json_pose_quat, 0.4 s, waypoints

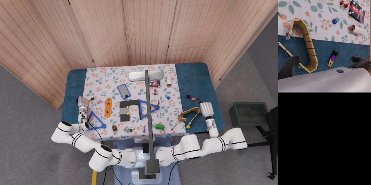R 341 -425 190, 48 37 -79, 85 1 53, 102, tips -12 71 143, -18 159 148, -26 82 95, -39 82 75, -56 86 66. L 445 490 124, 4 26 -97, 99 -15 0, 37, tips 17 91 119, 38 129 141, 39 81 90, 54 82 79, 65 87 60. Camera -110 31 1359, 46 -1 -89, -7 -100 -2
{"right": {"position": [0.341, -0.425, 0.190], "rotation": [0.061, 0.627, 0.709, 0.317], "gripper": 0.102, "thumb": [-0.012, 0.071, 0.143], "index": [-0.018, 0.159, 0.148], "middle": [-0.026, 0.082, 0.095], "ring": [-0.039, 0.082, 0.075], "little": [-0.056, 0.086, 0.066]}, "left": {"position": [0.445, 0.490, 0.124], "rotation": [0.084, -0.752, -0.646, -0.100], "gripper": 0.037, "thumb": [0.017, 0.091, 0.119], "index": [0.038, 0.129, 0.141], "middle": [0.039, 0.081, 0.090], "ring": [0.054, 0.082, 0.079], "little": [0.065, 0.087, 0.060]}}

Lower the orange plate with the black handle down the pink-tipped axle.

{"left": {"position": [0.446, 0.495, 0.105], "gripper": 0.034, "thumb": [0.017, 0.091, 0.120]}}
